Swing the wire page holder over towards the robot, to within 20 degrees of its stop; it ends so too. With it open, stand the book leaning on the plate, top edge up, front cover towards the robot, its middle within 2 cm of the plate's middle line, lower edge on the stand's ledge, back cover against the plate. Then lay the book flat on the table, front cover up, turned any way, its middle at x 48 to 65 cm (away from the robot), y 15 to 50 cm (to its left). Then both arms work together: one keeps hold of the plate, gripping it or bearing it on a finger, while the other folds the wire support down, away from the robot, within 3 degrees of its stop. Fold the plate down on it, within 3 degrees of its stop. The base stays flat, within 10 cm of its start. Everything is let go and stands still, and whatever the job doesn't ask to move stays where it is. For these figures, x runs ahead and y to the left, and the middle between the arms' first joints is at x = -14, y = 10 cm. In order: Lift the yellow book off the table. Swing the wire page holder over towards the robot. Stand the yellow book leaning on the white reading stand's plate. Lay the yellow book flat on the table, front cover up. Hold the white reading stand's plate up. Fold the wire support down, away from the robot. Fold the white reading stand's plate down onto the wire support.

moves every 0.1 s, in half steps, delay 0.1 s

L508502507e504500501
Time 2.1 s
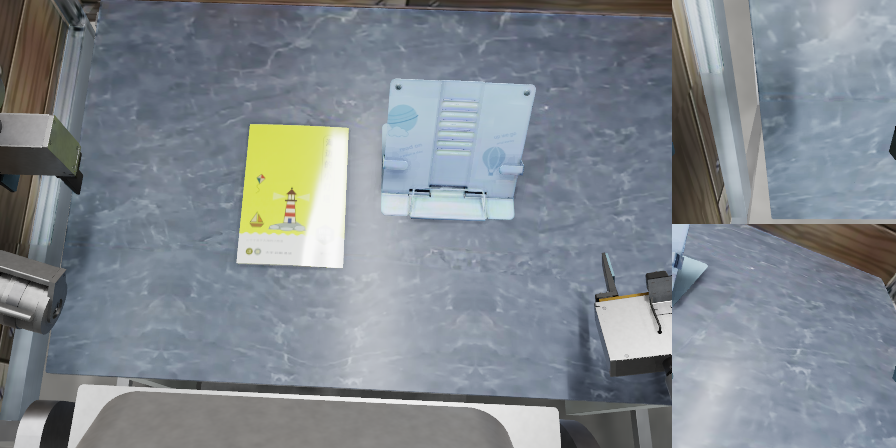C571 R603701309503537593595469509083e606677178 L398703335501600499600499496083e392676294

R499498502 L531506526506504500500e511498504
R499498502 L562512549513510498500e521498507
L590516565518514498500e532494511
R497498501 L616516576522516497500e539492516
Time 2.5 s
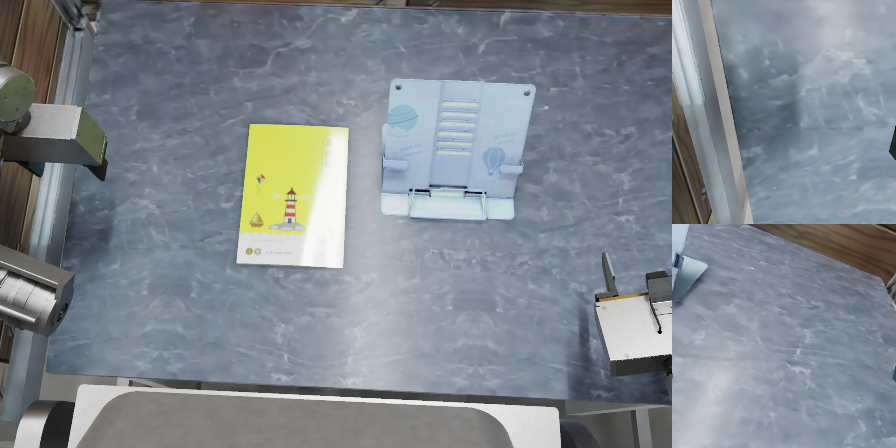C571 R602701309503537593595469509083e606677178 L408705344502600506600499491083e395675295

L637514576524520498500e545488517
L649510570527522496500e549486517
L658506563527524495500e552486514
L653502548527524495500e549486511
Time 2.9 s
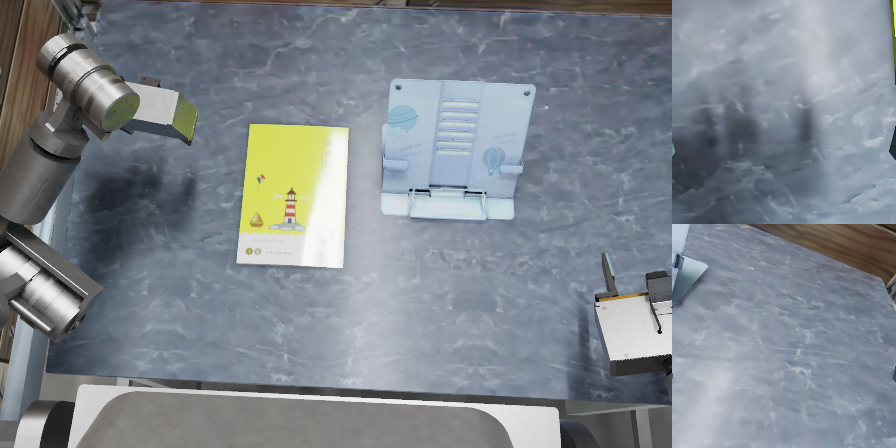C571 R602701309503537593595469509083e606677178 L440708361508596525597498476083e405673298

L645498535525524494500e544488509
L623494523522522493500e538488507
L593494513516516495500e528492503
L553496506509510499500e516494501
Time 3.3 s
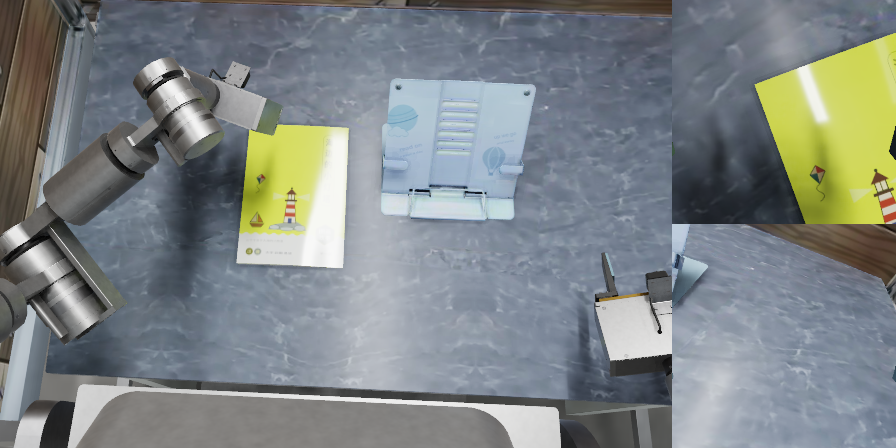C571 R602701309503536593595469509083e606677178 L469708368518590540592499461083e413670300

L516498501e506498500
hold
hold
hold
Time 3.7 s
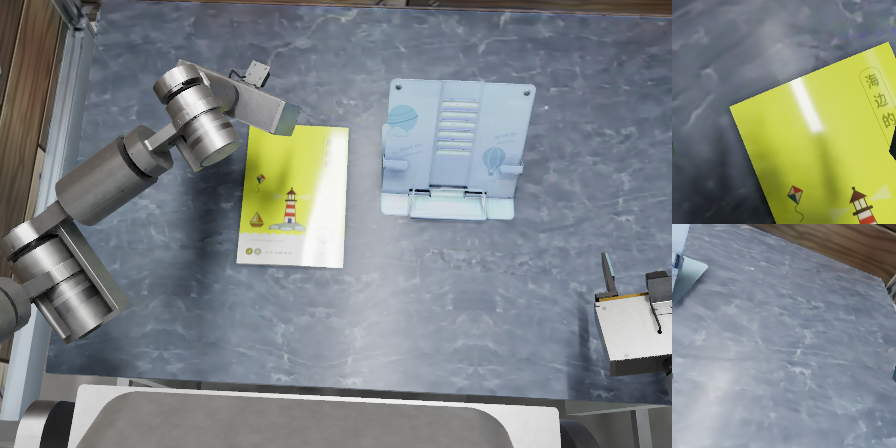C571 R602701309503536593595469509083e606677178 L474707369520589542591499458083e416669301

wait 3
L503502503503498499500e501502498
L509510511e503502499
L516522520505498498500e504498499
L521528531508496496500e504500499
L524538536510498497500e508498501
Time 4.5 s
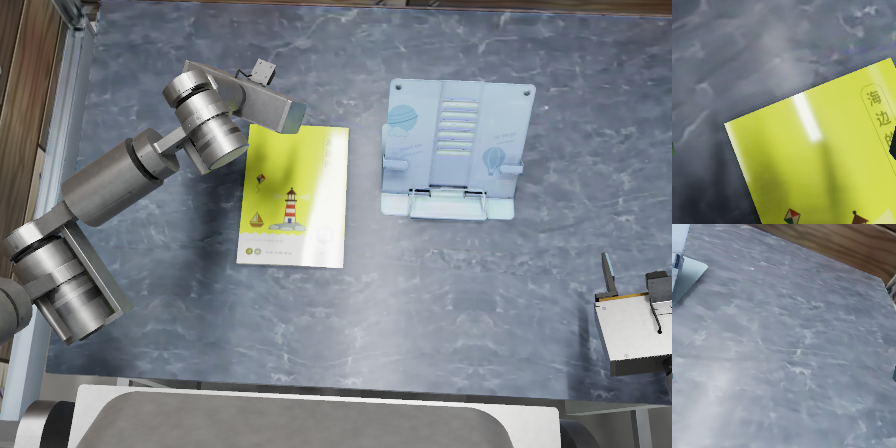C571 R602701309503536593595469509083e606677178 L476710372521587545591499459083e416669300

L527544539512498496500e509498499
L527548539512500496500e511498499
L526548536512502496500e511498499
L523550531510502495500e511498499
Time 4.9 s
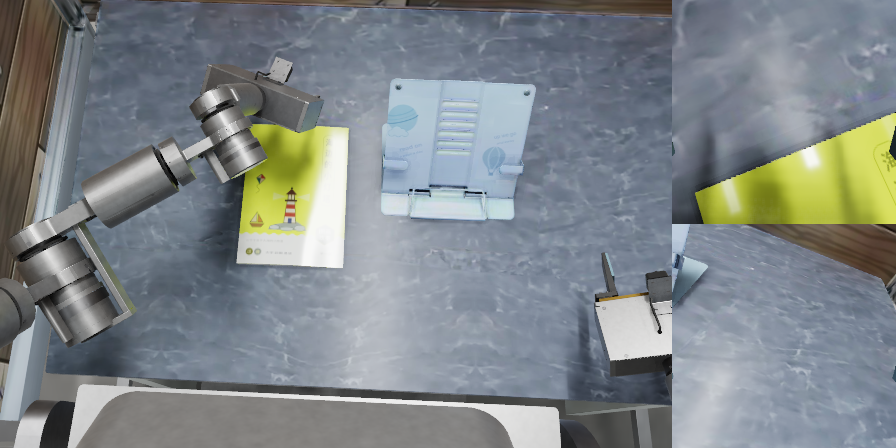C571 R602701309503536593595469509083e606677178 L483719381524581554592499460083e418669300

L520548528510504495500e511498499
L518544521510506497500e509498499
L513540513507506498500e506498500
L509532510507506498500e504500499
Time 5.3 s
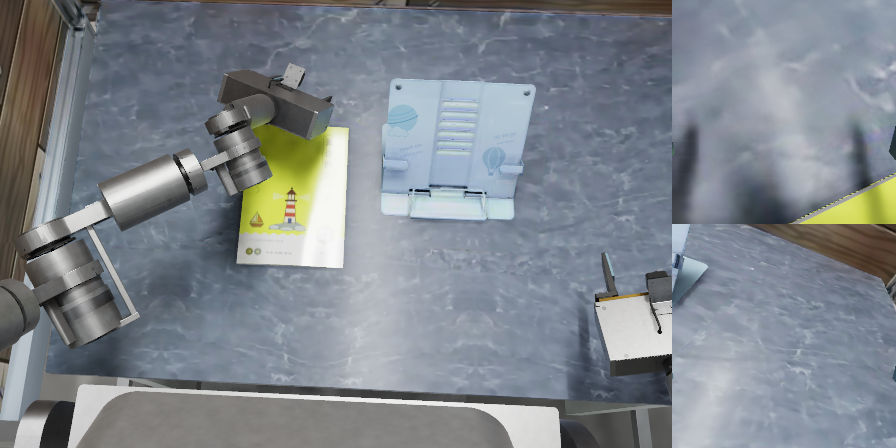C571 R602701309503536593595469509083e606677178 L487729387529576559590499456083e420668300

L506524506505506498500e504500499
L504516501e503500499
L500506500e502500501
hold
